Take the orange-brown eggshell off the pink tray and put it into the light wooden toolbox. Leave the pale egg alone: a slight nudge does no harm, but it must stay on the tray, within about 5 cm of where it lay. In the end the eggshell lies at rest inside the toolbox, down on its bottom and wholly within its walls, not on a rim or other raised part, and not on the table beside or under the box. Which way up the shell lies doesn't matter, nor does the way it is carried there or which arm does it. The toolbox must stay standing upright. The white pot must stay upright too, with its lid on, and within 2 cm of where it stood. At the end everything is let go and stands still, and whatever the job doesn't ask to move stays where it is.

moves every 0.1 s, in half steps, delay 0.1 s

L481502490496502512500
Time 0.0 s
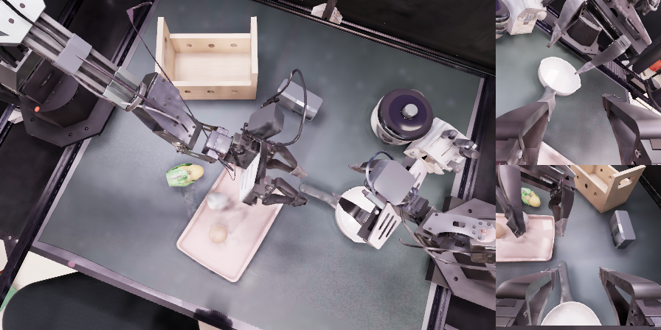C578 R546645274444568548444511418054 L530643270588533466511555583054

L463502480492504524500
L446494469490506531500
L440490465490506536500
L438492466493504539500
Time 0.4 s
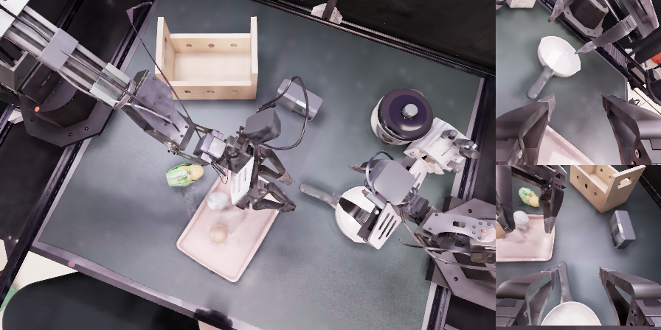C578 R546645274444568548444511418054 L522646266579548463500561579054

L439494467496504540500
L443492468496500540500
L448488464497498537500
L453488464503496535500
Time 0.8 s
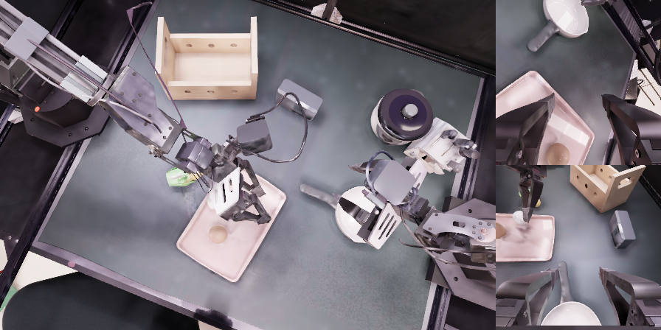C578 R546645274444568548444511418054 L510649261562568462481561577054

L451490465509496535500
L454494468513494534500
L457494469513492534500
L457500471518492532500
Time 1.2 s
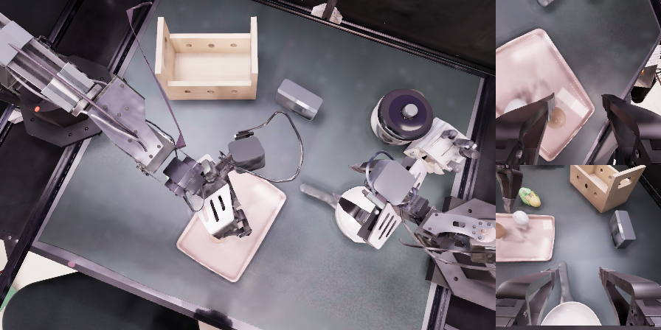C578 R546645274444568548444511418054 L499651256543585471462547580054

L455510470521490533500
L458518473525488531500
L463522475526488529500
L481510484519492516500
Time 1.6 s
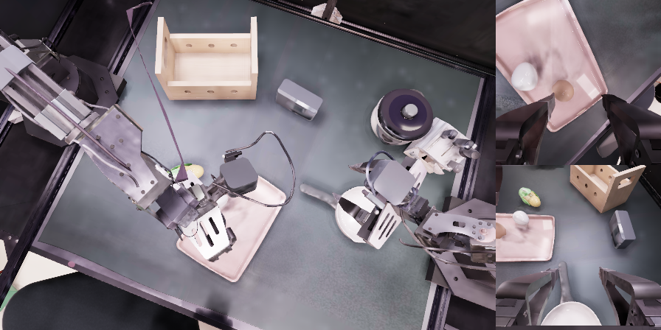C578 R546645274444568548444511418054 L491656252528595485450528582054

L489512487518492513500
L494514489517490511500
L491518488518490513500
L496508489513494506500
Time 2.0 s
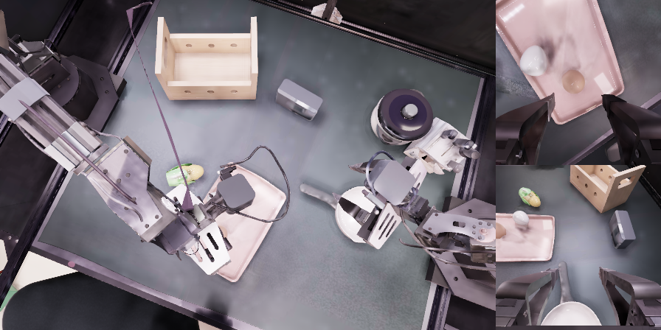C578 R546645274444568548444511418054 L487660251519598497444513581054

L502506493510494505500
L505504496510494503500
L507506495510492503500
L507506495510492503500
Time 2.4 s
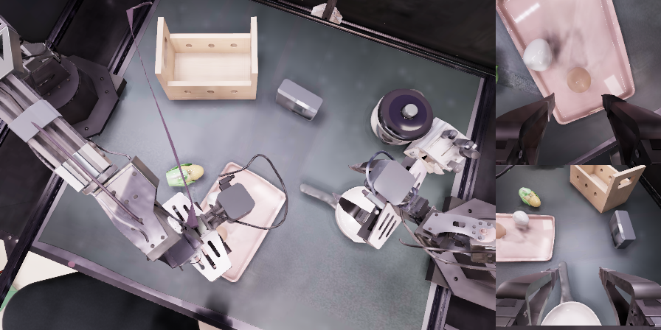C578 R546645274444568548444511418054 L486663251515599505440505580054

L507506495510494503500
L507504495508494504500
L507500495504494500500
L509494495
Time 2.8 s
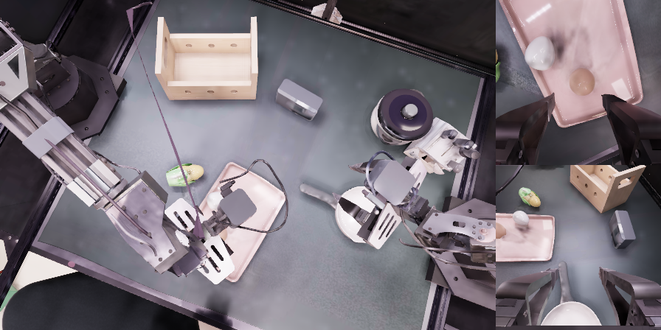C578 R546645274444568548444511418054 L486665251511599511437499578054

L509490495
L509490495
L509488495
L507490495
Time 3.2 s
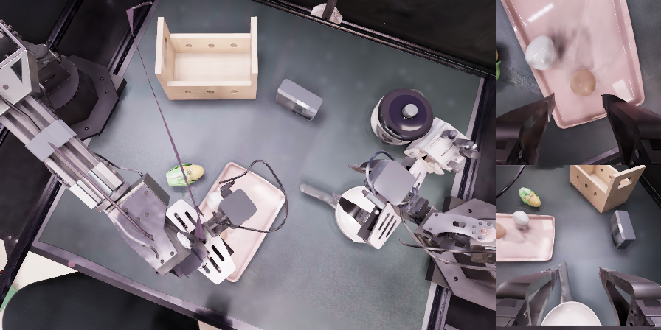C578 R546645274444568548444511418054 L486665251512599511437499577054

L507490495
L505492496
L502496499
hold
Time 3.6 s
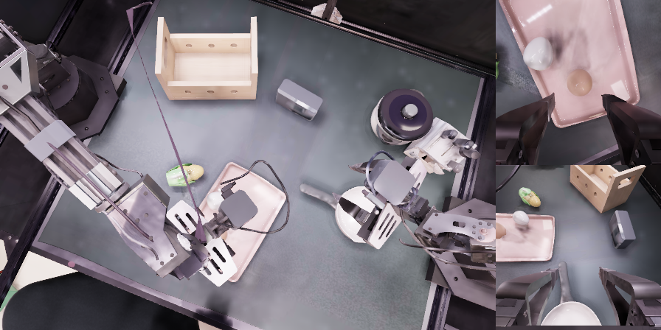C578 R546645274444568548444511418054 L487664250513599511437499577054

hold
L503512501
L503522503
L506540504
L504554511
L501558515
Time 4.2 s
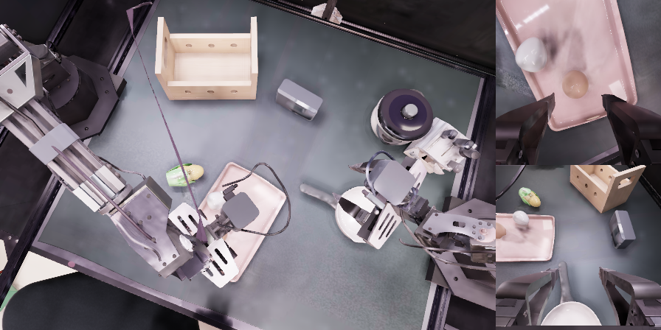C578 R546645274444568548444511418054 L488668249514599510437501578054

L502550516
L502538516
L501530519
L500522517
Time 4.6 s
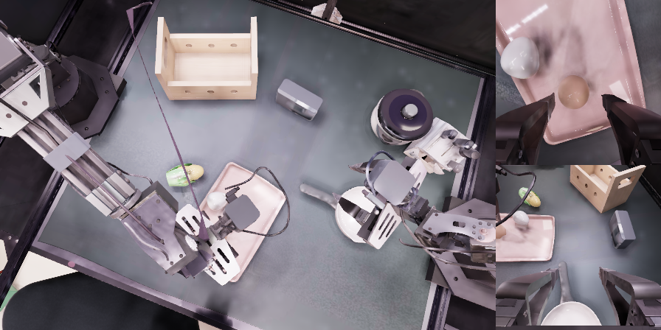C578 R546645274444568548444511418054 L488674249514599510437501578054

L500518517
L497516516
L497514516
L497512516503498503494
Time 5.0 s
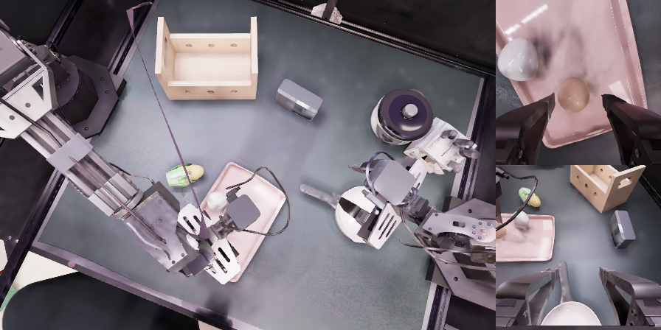C578 R546645274444568548444511418054 L489675249514599510437501578053

L497512516503498503494
L497512516503498503488
L500510511503500503488
L500506506503500501488
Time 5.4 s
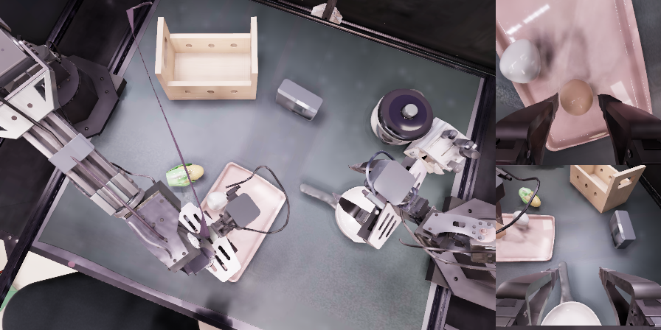C578 R546645274444568548444511418054 L488676251513599511437500578040

L500502504501500502488
L499502503501500502488
L499502503500500500494
L499502503500500500494
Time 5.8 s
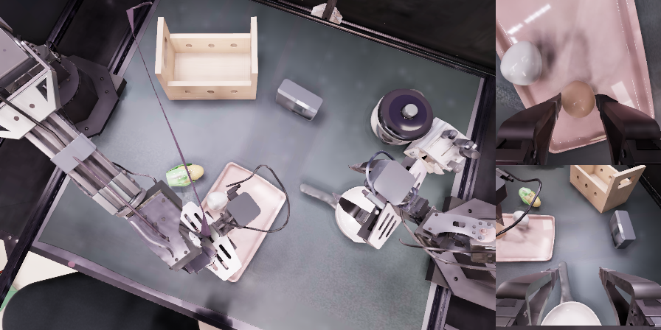C578 R546645274444568548444511418054 L488676251513599511437500577038

L500476500500500500494
L500450500500500500504
L499418498
L504390488
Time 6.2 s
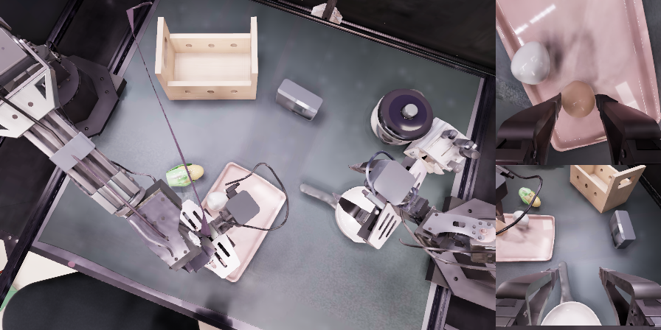C578 R546645274444568548444511418054 L487672253510598514437496577038

L507412485494500496500
L507446485494500496500
L507468485494502496500
L507474485493502494500
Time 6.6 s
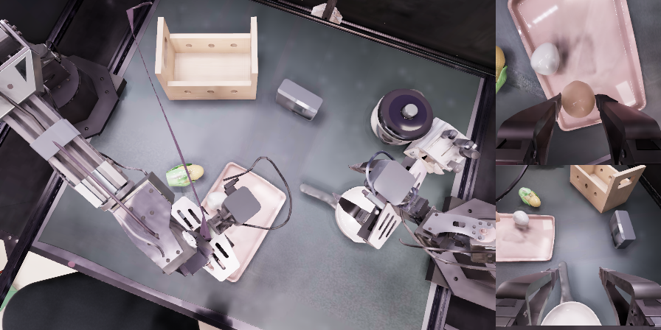C578 R546645274444568548444511418054 L487665253510599514437495577038

L507474485493502494500
L506476487493502494500
L506480487496500495500
L503488490
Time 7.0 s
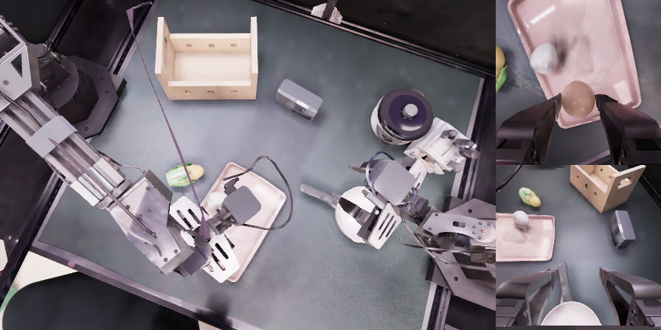C578 R546645274444568548444511418054 L488662252512599512437498577038

L500494496
hold
hold
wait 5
L497496520498498501500
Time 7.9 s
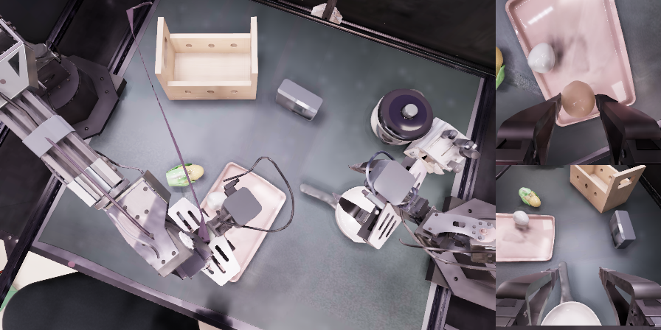C578 R546645274444568548444511418054 L488661251512599512437499577038

L496492542498494501500
L496490570497490503500
L497492589498488505500
L497492595498486505500
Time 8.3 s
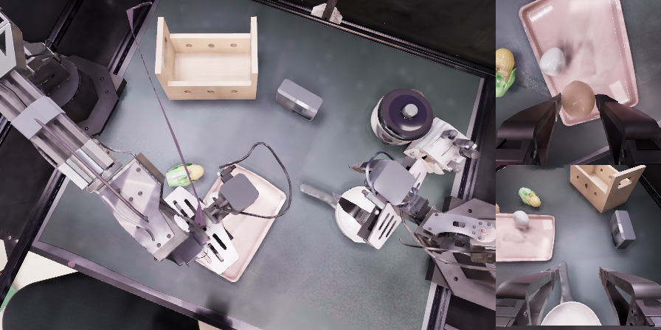C578 R546645274444568548444511418054 L488657261512599509433501574038

L497500567500490504500
L493502567500490504500
L489502574500490506500
L491498589498488507500
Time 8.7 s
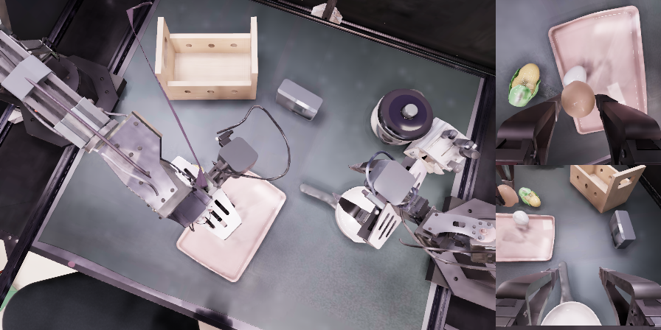C578 R546645274444568548444511418054 L487655270511599509429502571038

L494502570500490506500
L492504569500488504500
L487504575498488507500
L489502590498486507500
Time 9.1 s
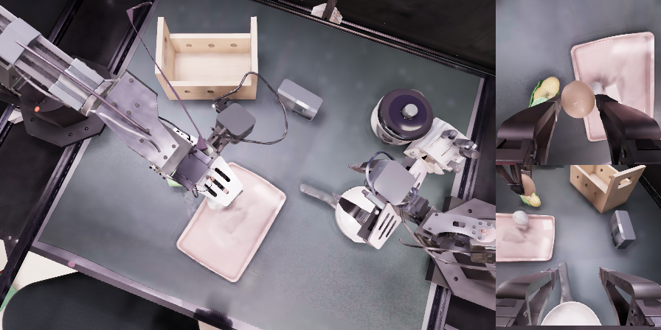C578 R546645274444568548444511418054 L487653281510599507425502566038

L492506571498488507500
L490508570498488507500
L485508574498488507500
L486506588499486509500
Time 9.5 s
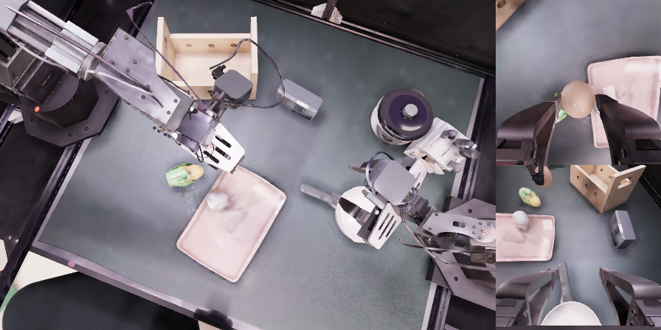C578 R546645274444568548444511418054 L487650295508600506420503560038

L487510569499488509500
L487512569499488509500
L487512573498488507500
L485510587496484508500
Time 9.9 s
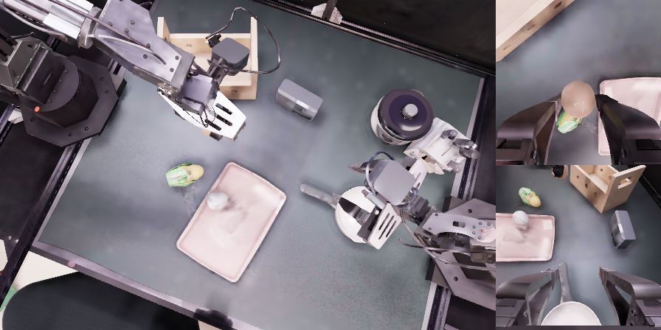C578 R546645274444568548444511418054 L486649305507600505416503555038

L487512569498488507500
L487516567497488510500
L484518570497488510500
L485518587497486510500
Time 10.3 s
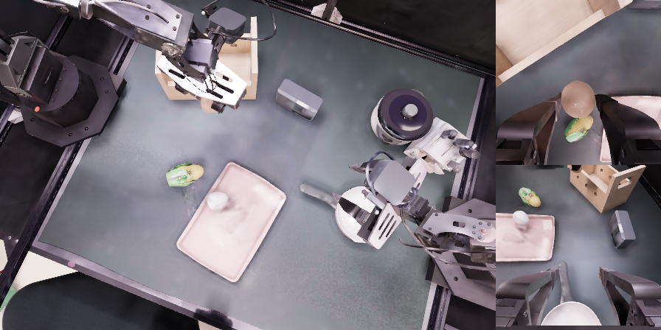C578 R546645274444568548444511418054 L486648319505600503412503548038

L486518565497488510500
L485522563497488510500
L485526568496490508500
L484528583495488508500
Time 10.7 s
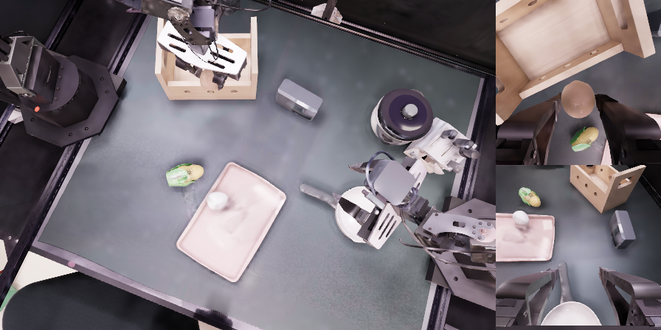C578 R546645274444568548444511418054 L485649329504600502410502543038

L485528563496488508500
L487542556496488508500
L489558555495490508500
L487556550495492510500
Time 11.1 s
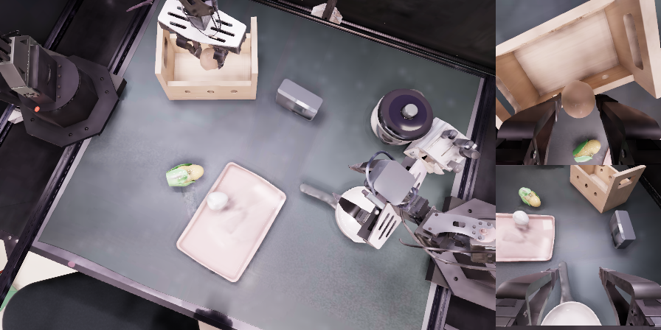C578 R546645274444568548444511418054 L485651340504600501407503537038

L485568533495492510500
L486576514496496508500
L487578505496498508500
L486566503496498508500
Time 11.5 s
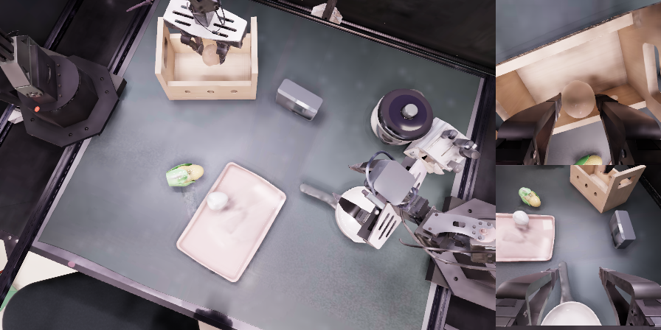C578 R546645274444568548444511418054 L485659344503600501406502534038

L485558501496498508500
L485552501496498508500
L483550500496498508500
L483544500498498507500
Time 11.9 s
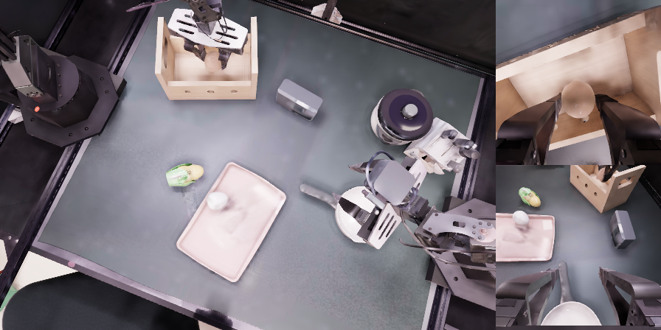C578 R546645274444568548444511418054 L485665345503600500406502533038

L483542500498500507500
L483542500496500508500
L483542500496500508500
L483540500496498508500
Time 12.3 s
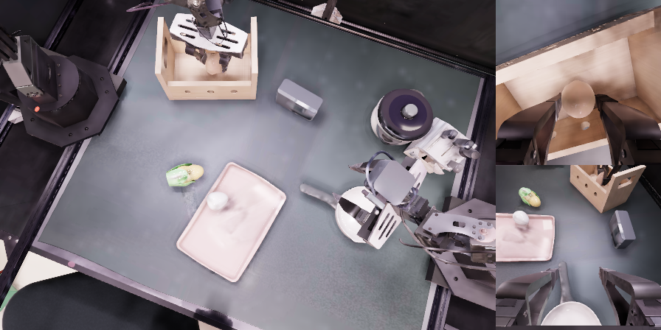C578 R546645274444568548444511418054 L485668345503600500406503533038

L483532500498498507500
L483528500498498507500
L481524501497498510500
L480524499497500510500
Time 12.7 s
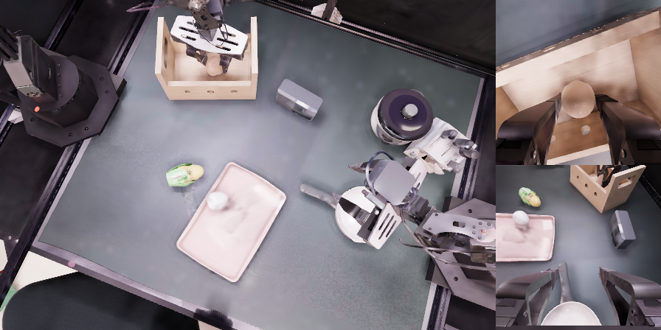C578 R546645274444568548444511418054 L485669345503600500406503533038

L482524498496498508500
L485522499498498507500
L487516500
L490512502
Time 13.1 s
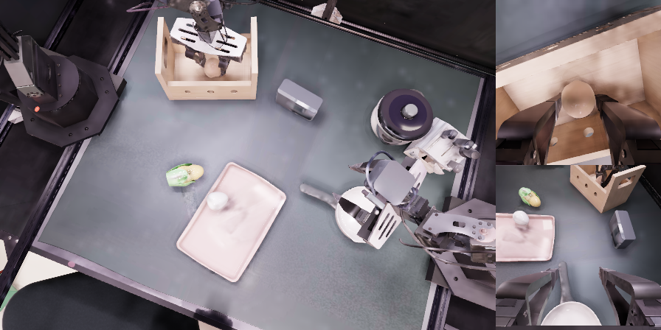C578 R546645274444568548444511418054 L484671344500600500406500533038

L494506502
L496504500
hold
L500500500500500500514
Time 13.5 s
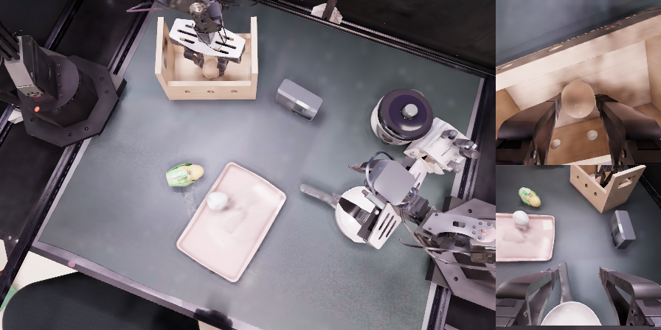C578 R546645274444568548444511418054 L483672345499600499406499533038

L502500499500500500512
L502500499500500500507
hold
hold
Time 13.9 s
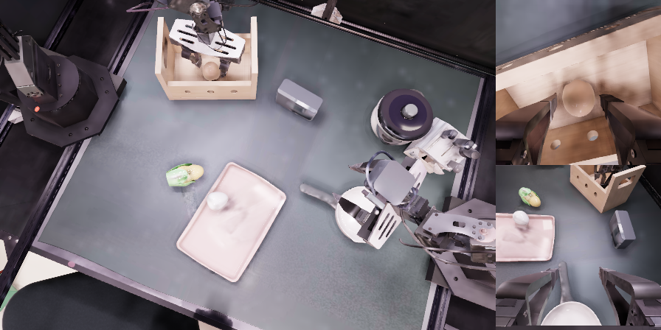C578 R546645274444568548444511418054 L483672345499600499406499533049

hold
L499480498
L502460499
L504426500
L510398503
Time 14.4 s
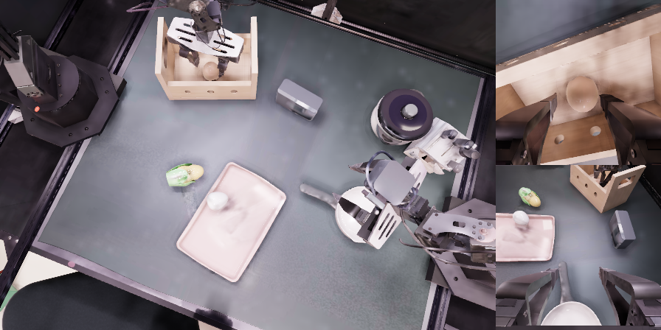C578 R546645274444568548444511418054 L482668344497600499406497533049

L511382502
L509376501
L509392501
L508410499
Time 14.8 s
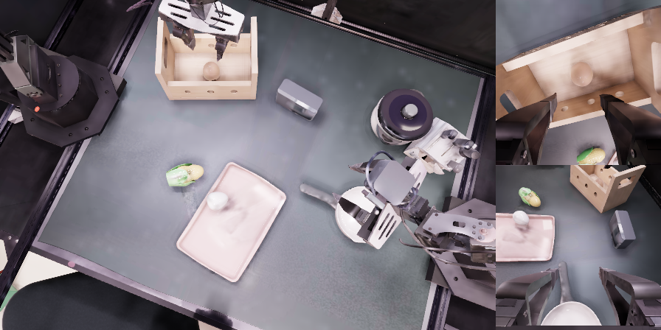C578 R546645274444568548444511418054 L482650345497600499405497532049

L508442499
L508466499
L508480499
L508484499
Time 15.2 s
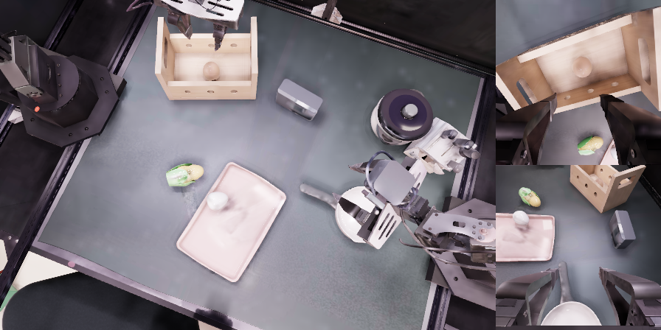C578 R546645274444568548444511418054 L482645345497600499405497532049

L510484498502502495500
L510484498502502495500
L506488500
L504492500
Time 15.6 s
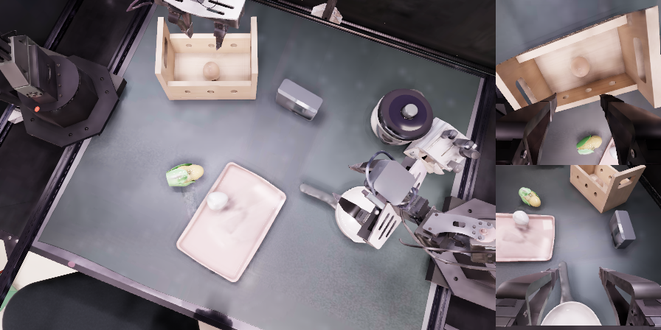C578 R546645274444568548444511418054 L483643345498600499406499533049

L503496501
hold
hold
hold
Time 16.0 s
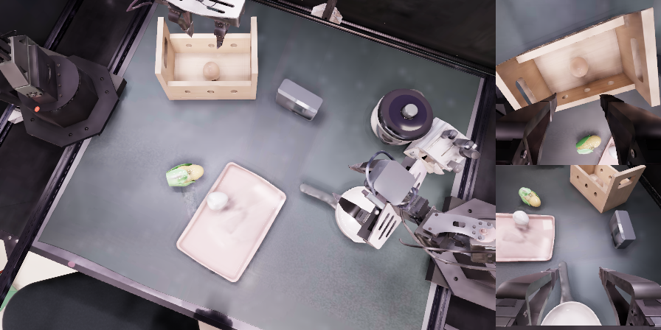C578 R546645274444568548444511418054 L483643345499600500406499533049

hold
hold
hold
hold
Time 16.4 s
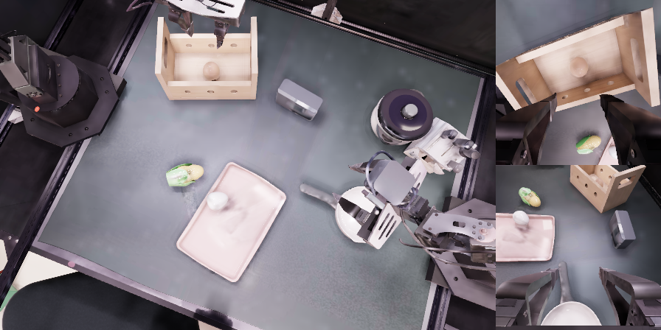C578 R546645274444568548444511418054 L483643345499600500406499533049

hold
hold
hold
hold
